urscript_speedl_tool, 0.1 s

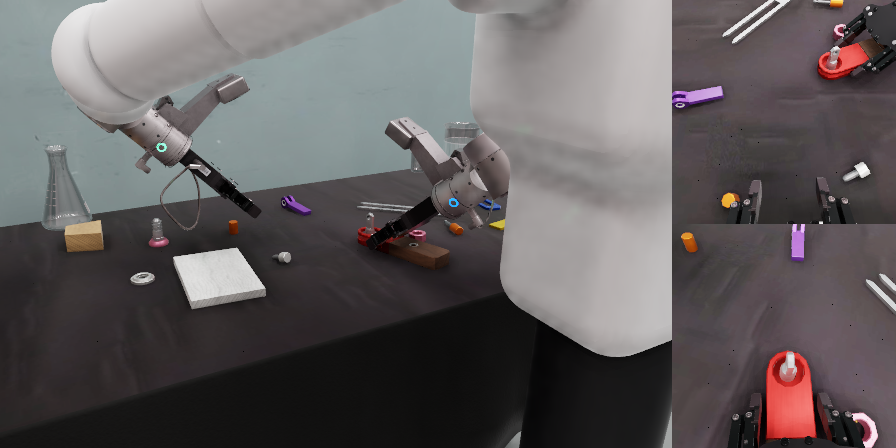R 83 349 909, -55 64 53, 70 0 72, 55. L -143 295 913, 63 71 33, 46 0 -89, 54. Camera 366, 0 34 94, 100 0 0

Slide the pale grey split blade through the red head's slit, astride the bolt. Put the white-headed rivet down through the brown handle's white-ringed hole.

speedl(in_tool([0.050, -0.002, -0.106, 0.00, 0.00, 0.00]), a=5) # right
rq_move(59) # right
speedl(in_tool([0.000, 0.000, 0.000, 0.00, 0.00, 0.00]), a=5) # left
rq_move(60) # left
